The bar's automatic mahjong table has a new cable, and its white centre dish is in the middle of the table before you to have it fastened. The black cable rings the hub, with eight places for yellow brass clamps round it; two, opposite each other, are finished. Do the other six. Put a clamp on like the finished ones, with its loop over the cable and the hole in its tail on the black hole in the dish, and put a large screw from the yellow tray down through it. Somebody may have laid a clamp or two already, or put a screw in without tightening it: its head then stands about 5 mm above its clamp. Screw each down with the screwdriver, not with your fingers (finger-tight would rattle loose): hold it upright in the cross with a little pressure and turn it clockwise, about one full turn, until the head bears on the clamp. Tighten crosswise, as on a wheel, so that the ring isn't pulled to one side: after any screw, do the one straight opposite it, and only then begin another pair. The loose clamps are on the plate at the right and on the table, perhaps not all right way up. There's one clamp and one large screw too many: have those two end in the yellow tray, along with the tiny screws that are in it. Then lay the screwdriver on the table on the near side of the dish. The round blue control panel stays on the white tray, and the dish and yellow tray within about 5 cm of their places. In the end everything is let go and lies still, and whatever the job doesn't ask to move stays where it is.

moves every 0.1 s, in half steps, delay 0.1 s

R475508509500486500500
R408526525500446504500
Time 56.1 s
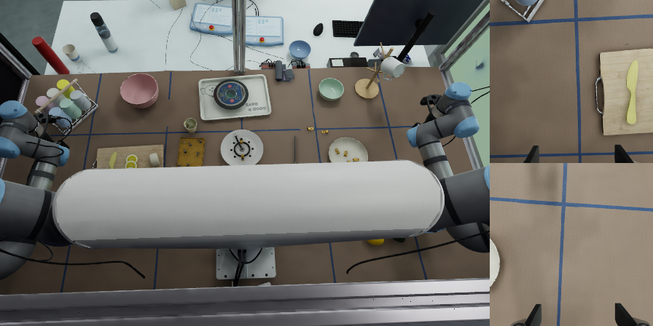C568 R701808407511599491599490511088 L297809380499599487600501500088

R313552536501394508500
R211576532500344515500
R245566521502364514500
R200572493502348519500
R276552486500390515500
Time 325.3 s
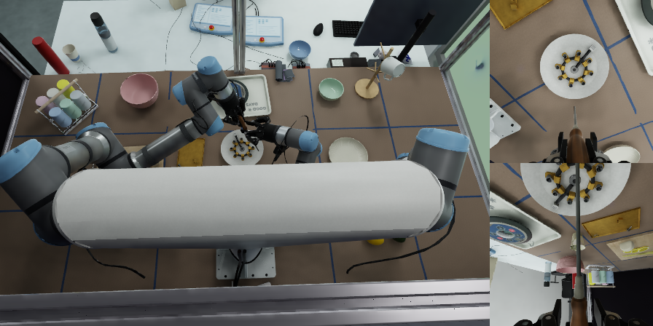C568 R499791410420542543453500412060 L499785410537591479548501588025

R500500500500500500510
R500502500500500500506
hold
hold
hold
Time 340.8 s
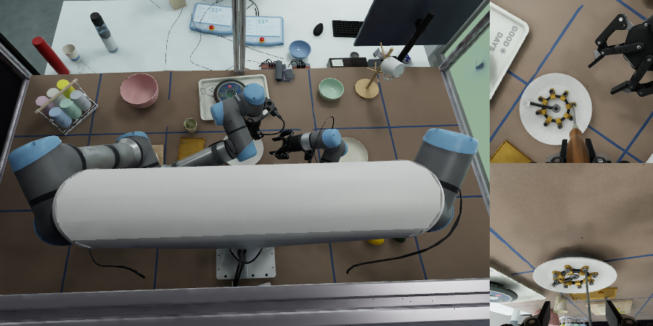C568 R531826402426565517477500403070 L508797401500600500560500420025

L500430500500454500490
L502436504500408500490
L501458502500366500490
L501474502500338500490
L503484501500324500490
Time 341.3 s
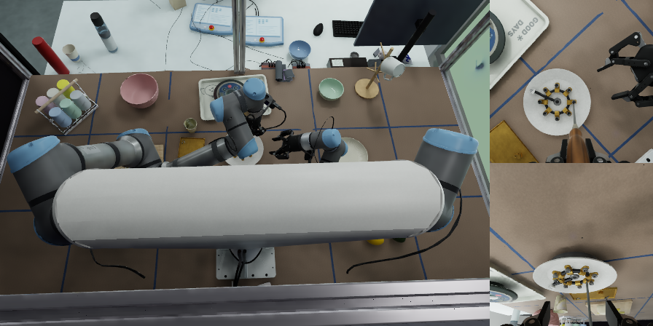C568 R531826402426565517477500403070 L508790401500600499590500457025

L503488501502318499490
L503490501502312499490
L503490503502308499490
L502492504502304499490
L502492504502300499490
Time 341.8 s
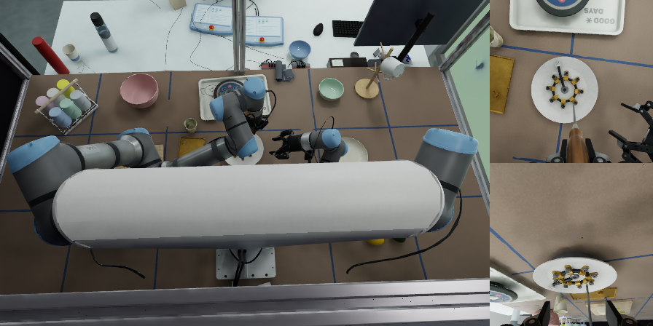C568 R531826402426565517477500403070 L508789401500600500594501535025

L502492504500294500490
L499494503500290500490
L499494503500286500490
L499494503500280500490
L499496503500276500490
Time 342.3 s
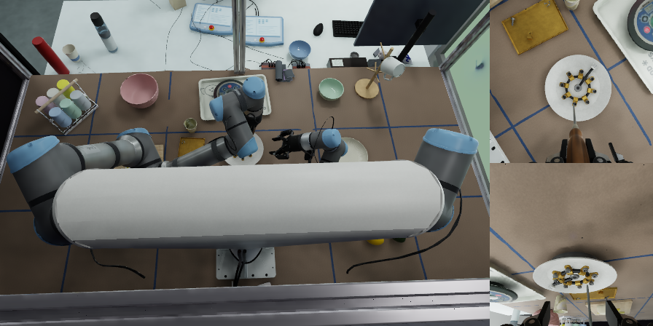C568 R531826402426565517477500403070 L508789401500600500532500595025

L499496503500272500490
L499496503500268500490
L499496503500262500490
L499496503500258500490
L498496501500254500490
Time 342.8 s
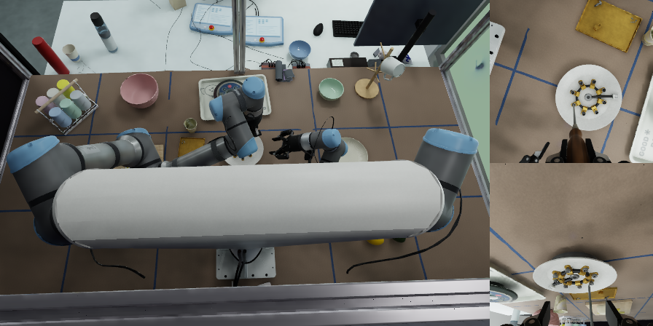C568 R531826402426565517477500403070 L508789401500600499447500585025

L498496501500248500490
L500496500500244500490
L500496500500240500490
L500496500500234500490
L500496500501230502490
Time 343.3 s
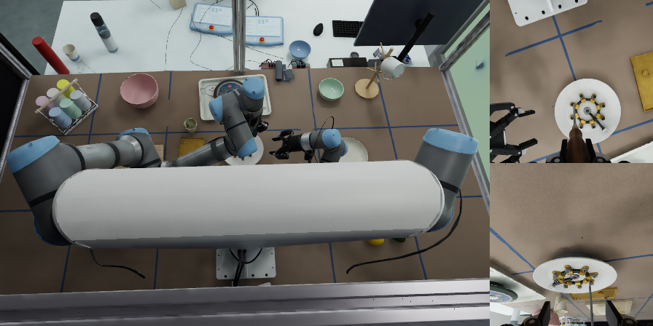C568 R531826402426565517477500403070 L508789401500600499401500512025

L500496500501226502490
L500496500501220502490
L502496499500216500490
L502496499500212500490
L502494499500208500490
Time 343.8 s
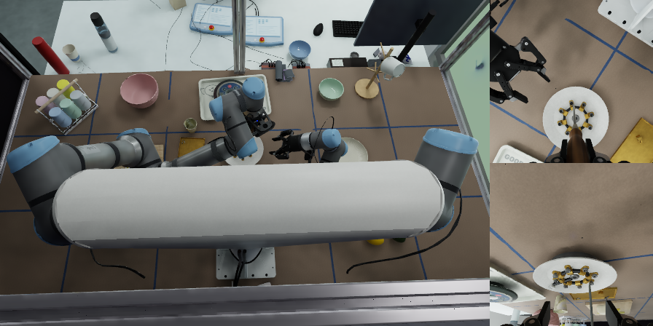C568 R531826402426565517477500403070 L508789401500600499428499430025

L502494499500202500490
L504494498500198500490
L504494498500194500490
L504494500500190500490
L504494500500230500490
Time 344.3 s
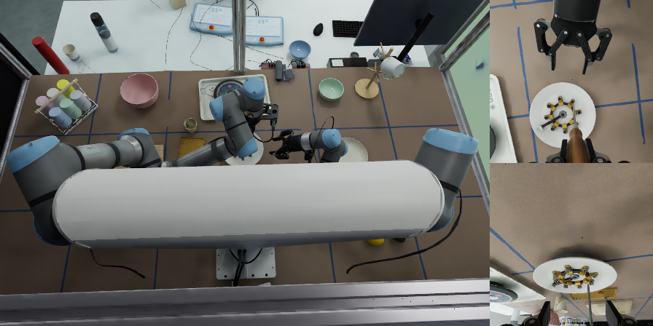C568 R531826402426565517477500403070 L508789401500600500509500400025

L504494500500270500490
L504494500500312500490
L503494501500352500490
L503494503502394499490
L503494503502432499490
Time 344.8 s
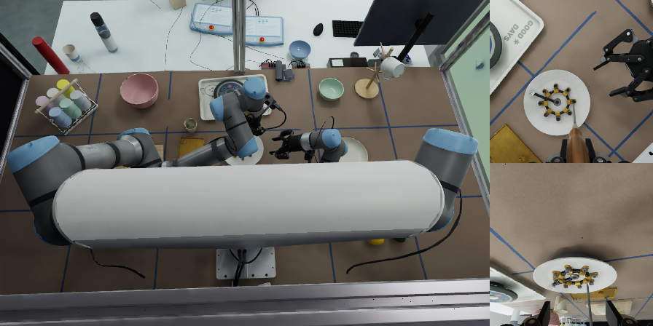C568 R531826402426565517477500403070 L508789401500600499580500440025

L503494503502464499490
L502494504502482499490
L503494501500492500490
L503494501
L503494501
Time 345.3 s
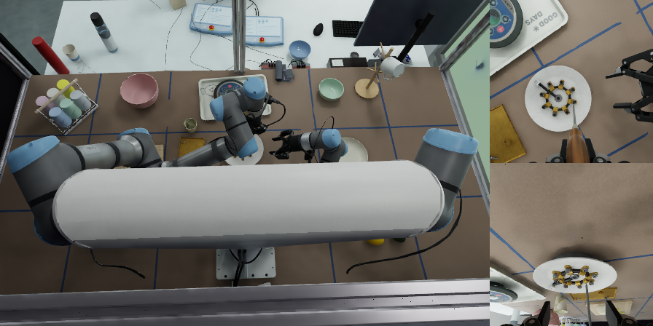C568 R531826402426565517477500403070 L508789401500600500589500454025

L501494502
hold
hold
hold
hold
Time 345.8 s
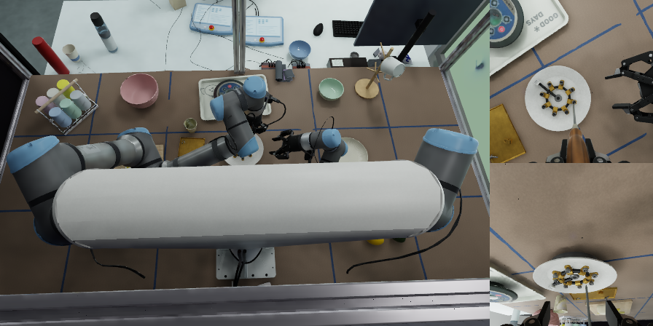C568 R531826402426565517477500403070 L508788401500600500589500454025

hold
hold
L490506511500492500490
L462514538500470500490
L424526572500442500490
L390536602500418500490
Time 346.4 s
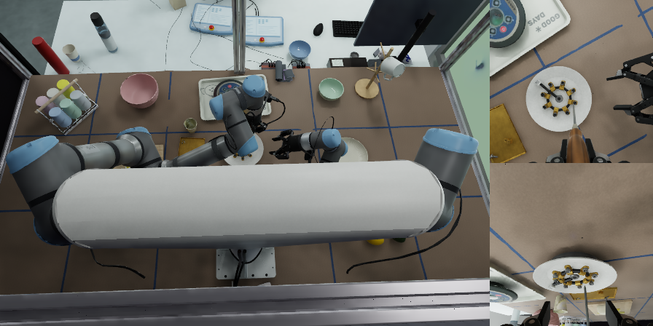C568 R531826402426565517477500403070 L506789404500600500592500460025

L373536614500406500490
L384530600500416500490
L414522572500440500490
L445514544500462500490
L468510522500480500490
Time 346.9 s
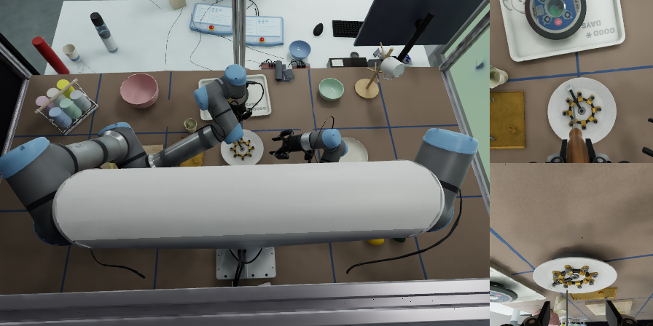C568 R531826402426565517477500403070 L491793418500600500600500499025

L483506512500490500490
L492504506
L494504502
L498502501
L497502499
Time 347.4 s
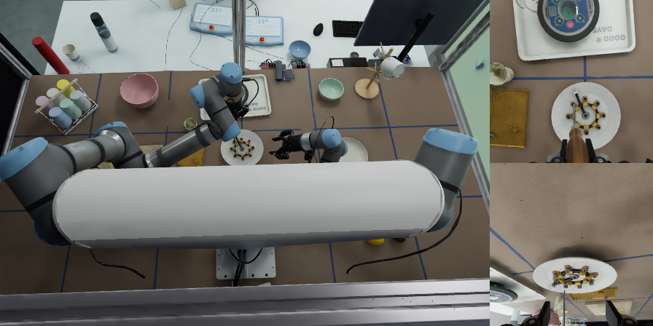C568 R531826402426565517477500403070 L489794419500600500600500503025

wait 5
L502500499
L501502497
L501506497
L501508497
L500508496
L500510496
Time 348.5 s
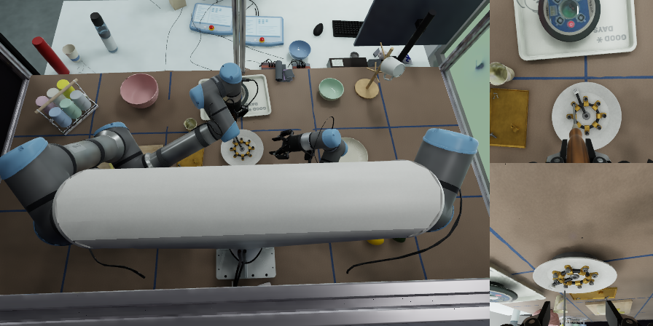C568 R531826402426565517477500403070 L488794419500600500600500503025

L498510496
L498510496
L499508498
L499506498
hold
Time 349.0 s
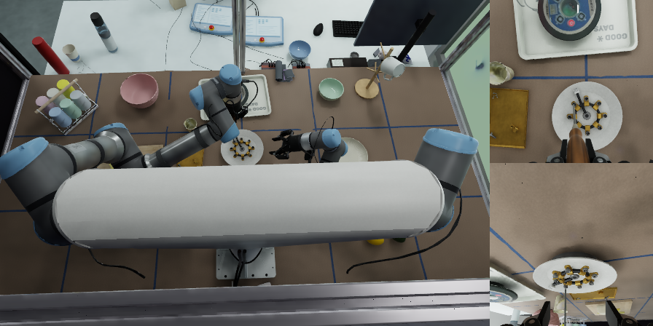C568 R531826402426565517477500403070 L488795419500600500600500503025

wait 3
L502502499
L502504499
L502506499
L500506500
L500506500
L498504501
hold
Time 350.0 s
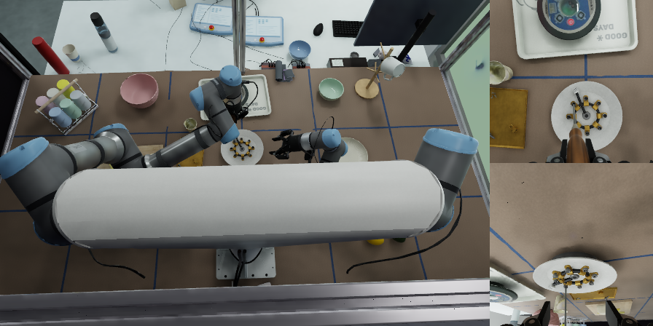C568 R531826402426565517477500403070 L488796418500600500600500503025

hold
hold
hold
hold
L500502500
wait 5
L498502501501548502490
L499502503501596502490
L499502503501640502490
L501502502500670500490
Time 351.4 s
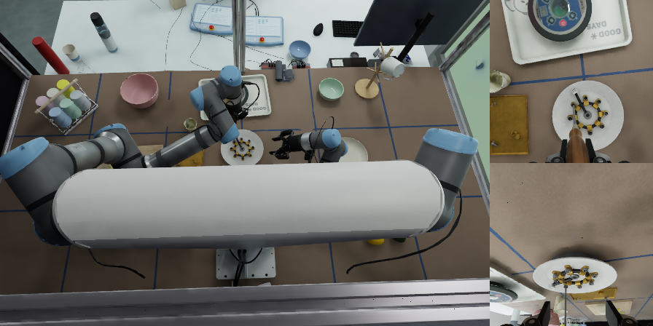C568 R531826402426565517477500403070 L488796419500600500596500471025

L501502502498686501490
L501502502498694501490
L501502502498702501490
L501502502500710500490
L500502500500716500490
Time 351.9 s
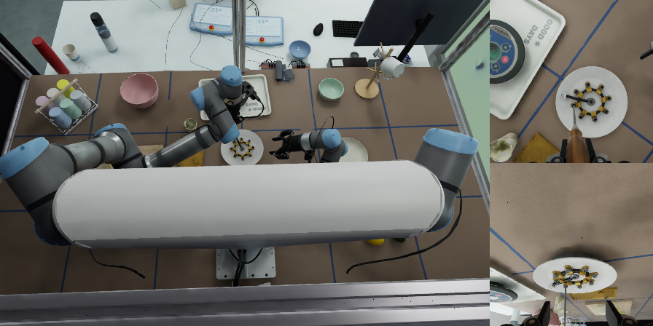C568 R531826402426565517477500403070 L488797419500600500547500412025

L500502500500724500490
L500502500500732500490
L500502500500738500490
L499502498500746500490
L499502498500754500490
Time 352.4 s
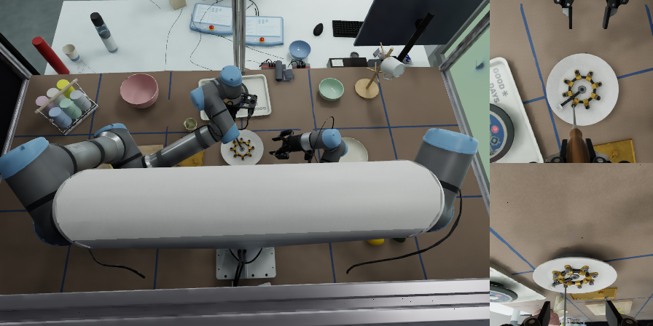C568 R531826402426565517477500403070 L488797420500600500461500408025

L499502498500760500490
L499502498500768500490
L499502498500776500490
L499502498500782500490
L499502498500790500490
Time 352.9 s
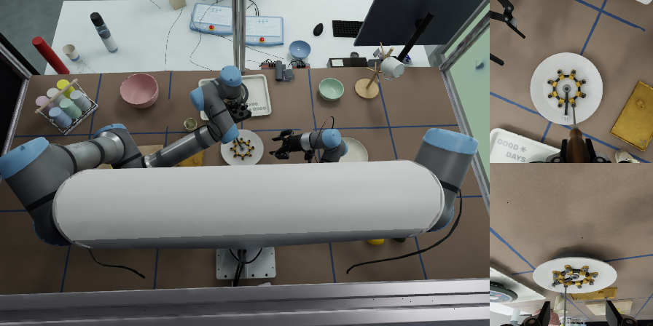C568 R531826402426565517477500403070 L488797420500600500404500472025

L499502498500798500490
L499502498500806500490
L499502498500812500490
L497502499500820500490
L497502499500828500490
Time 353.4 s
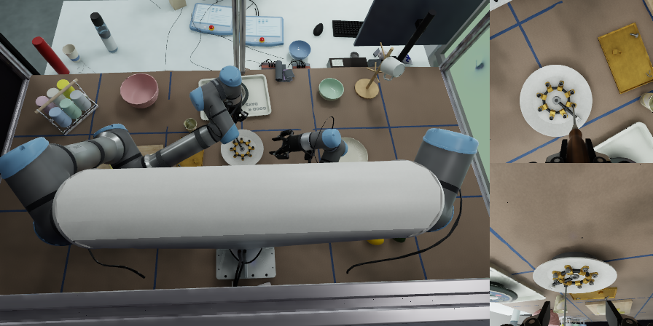C568 R531826402426565517477500403070 L489797419500600500418500557025

L497502499500834500490
L497502499500842500490
L498502501500850500490
L498502501500856500490
L498502501500864500490
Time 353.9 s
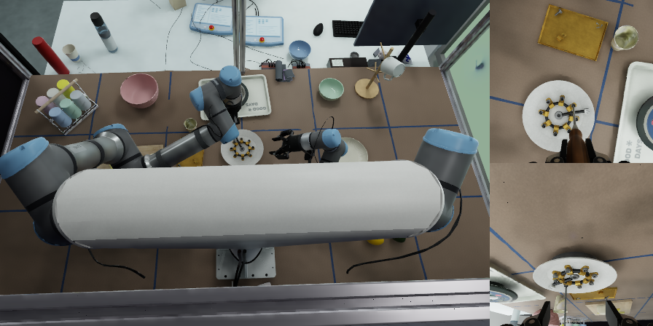C568 R531826402426565517477500403070 L489797419500600500492500600025

L498502501500872500490
L498502501500878500490
L498502501500886500490
L498502501500894500490
L498502501500902500490
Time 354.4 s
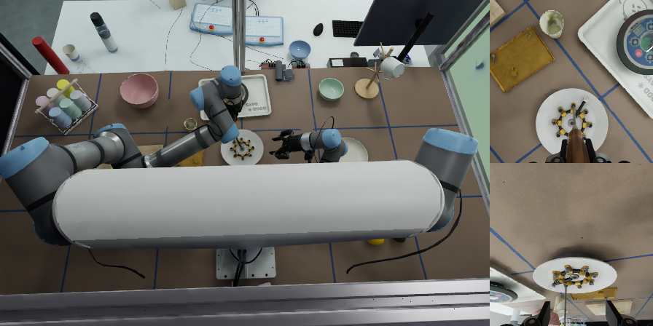C568 R531826402426565517477500403070 L488797419500600500572500569025

L500502500500860500490
L500502500500820500490
L500502500500780500490
L500502500500738500490
L500502500500698500490
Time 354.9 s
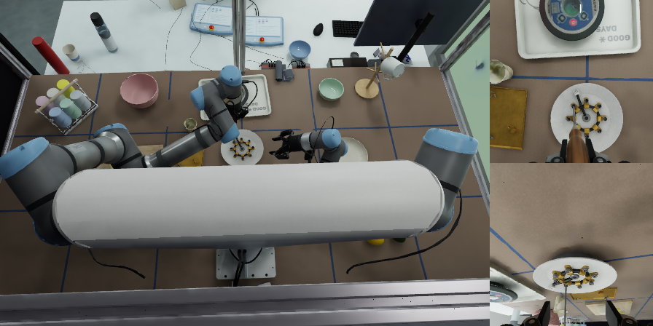C568 R531826402426565517477500403070 L488798420500600500599500488025

L499502498500658500490
L501502497500616500490
L501502497500576500490
L501502497500542500490
L501502497500522500490
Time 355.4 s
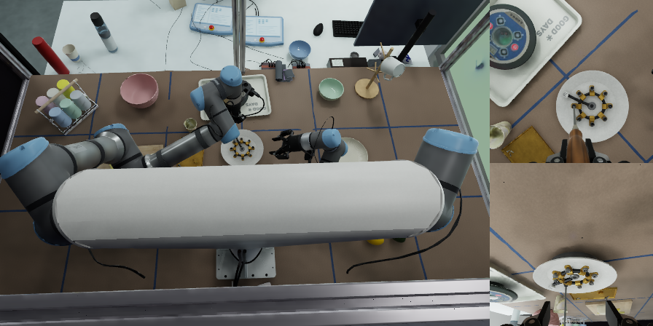C568 R531826402426565517477500403070 L488798420500600500572500431025

L499500498500510500490
hold
hold
hold
L499466498
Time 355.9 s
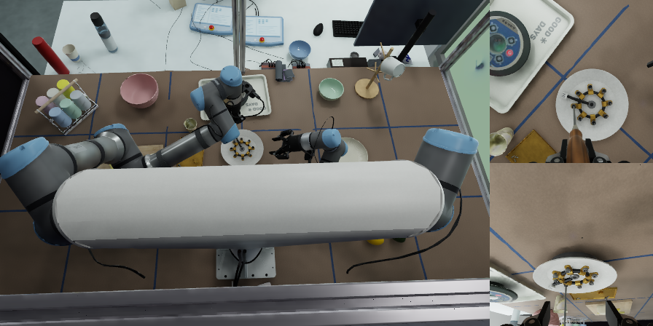C568 R531826402426565517477500403070 L488798420500600500569500428025

L499430498
L499430498500456500490
L503436501500410500490
L504456500500366500490
L504474500500338500490
L504482500502324499490
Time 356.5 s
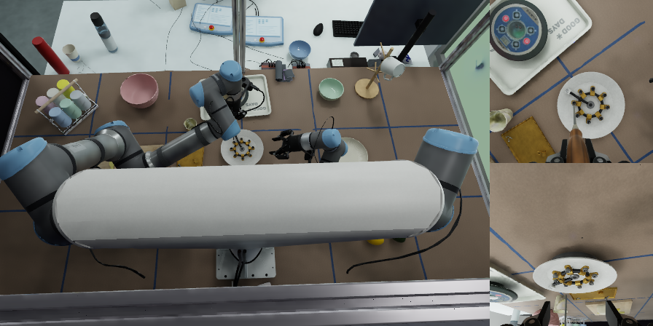C568 R531826402426565517477500403070 L488790419499600499592500460025

L503488501502318499490
L503490501502312499490
L503492501502308499490
L501492502502304499490
L501494502500298500490
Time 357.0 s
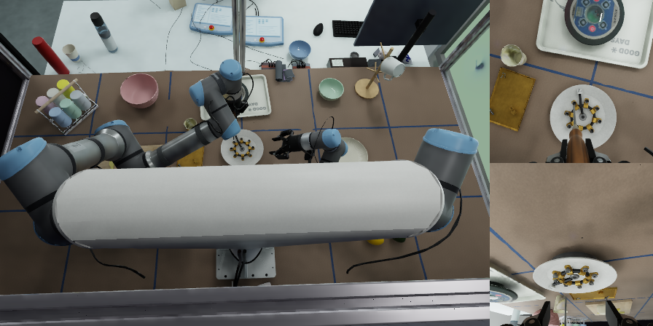C568 R531826402426565517477500403070 L488789419500600500589500546025

L501494502500294500490
L499494503500288500490
L501494502500284500490
L501494502500280500490
L499494503500276500490
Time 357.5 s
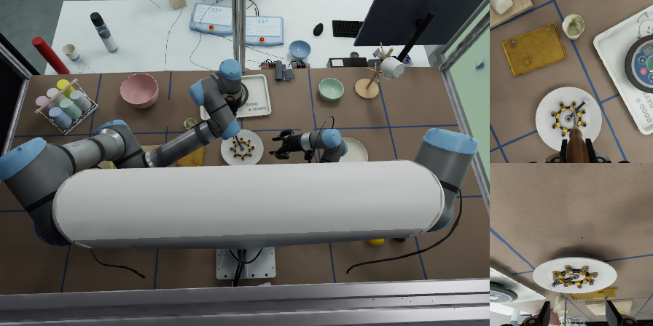C568 R531826402426565517477500403070 L488789419500600499520501598025

L499496503500270500490
L498496501500266500490
L498496501502262499490
L498496501502256499490
L500496500502252499490
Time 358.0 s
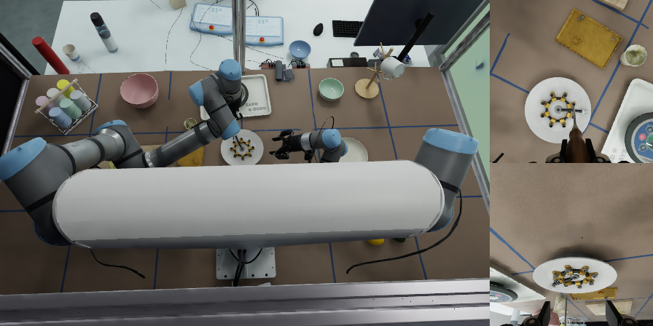C568 R531826402426565517477500403070 L488789420500600499437500578025

L500496500500248500490
L500496500500242500490
L502496499500238500490
L502496499500232500490
L502496499500228500490
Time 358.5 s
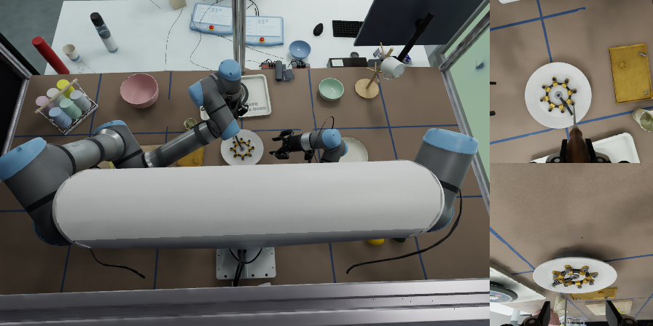C568 R531826402426565517477500403070 L488789420500600500400500500025

L502496499500222500490
L502496499500218500490
L504496498500214500490
L504496498500210500490
L504496498500204500490
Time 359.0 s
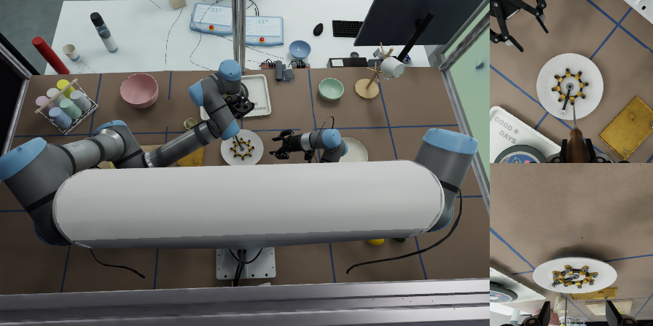C568 R531826402426565517477500403070 L488789420500600500437500422025

L504496498500200500490
L504496498500196500490
L504496498500190500490
L504496498500186500490
L504496500500228500490
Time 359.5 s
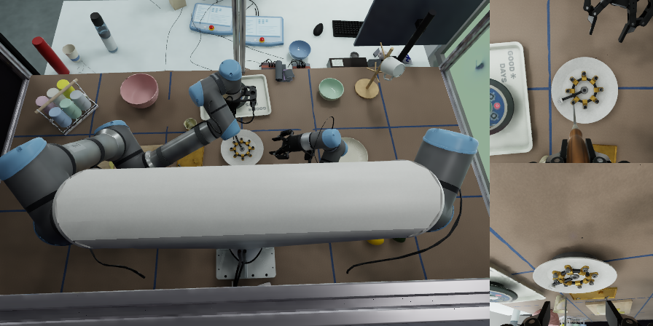C568 R531826402426565517477500403070 L488789420500600500521500402025

L504494500500268500490
L504494500500308500490
L504494500500350500490
L504494500500390500490
L504494500500430500490
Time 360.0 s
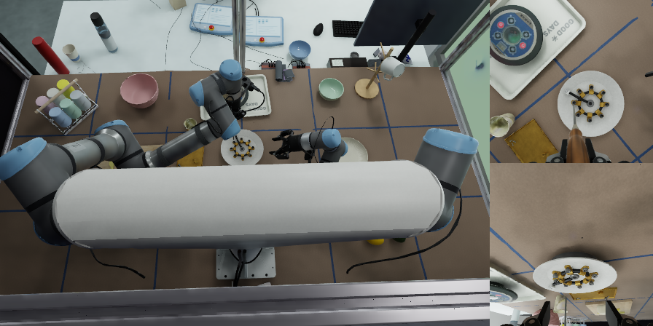C568 R531826402426565517477500403070 L488790419500600499587500451025

L503494501500462500490
L503494501502482499490
L503494501502492499490
L503494501
L503494501
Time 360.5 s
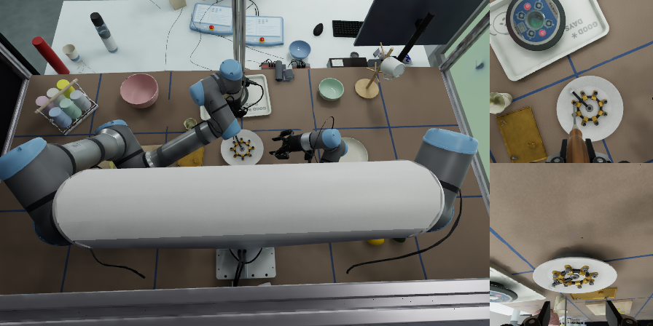C568 R531826402426565517477500403070 L488789419500600500594500466025

L503494501
L503496501
hold
hold
hold
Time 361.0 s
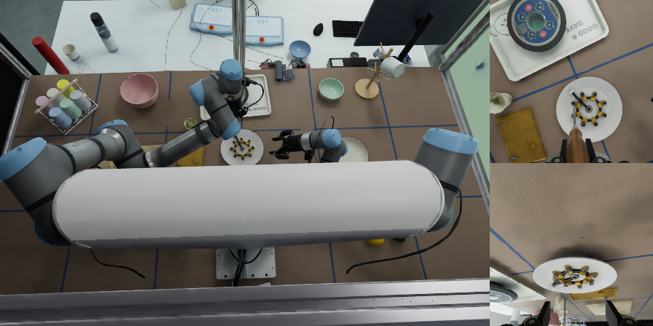C568 R531826402426565517477500403070 L488789419500600500594500466025

hold
hold
L498504494498494501490
L493514479498478501490
L487524460498460501490
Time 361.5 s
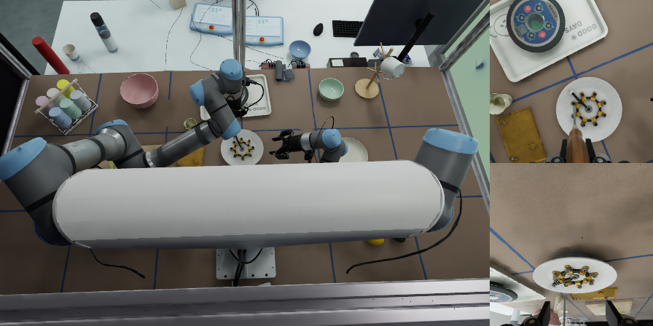C568 R531826402426565517477500403070 L488789419500600500595500468025

L481534441500442500490
L477540432500436500490
L478534440500442500490
L485524454500458500490
L490516472498474501490
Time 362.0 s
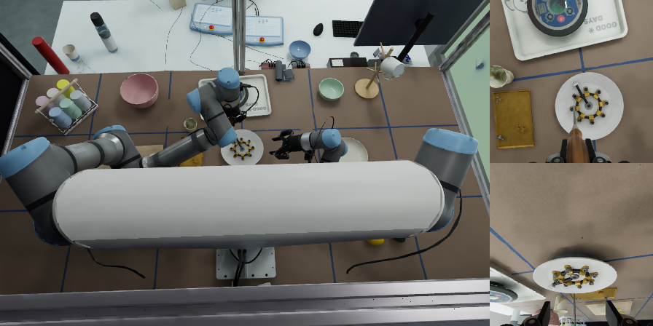C568 R531826402426565517477500403070 L486793412500600500600500494025

L495512483498486501490
L496508491498494501490
L497508493
L498506494
L498506494
